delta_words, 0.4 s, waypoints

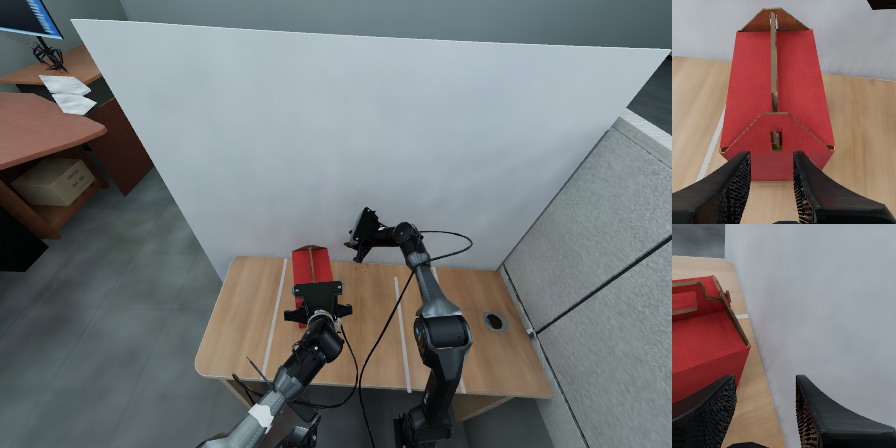R 65 674 579, -64 61 47, 37 -29 88, 39. L -32 680 356, -10 69 72, 99 1 12, 30. Camera 924, 2 72 69, 100 -3 0

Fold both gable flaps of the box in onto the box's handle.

done
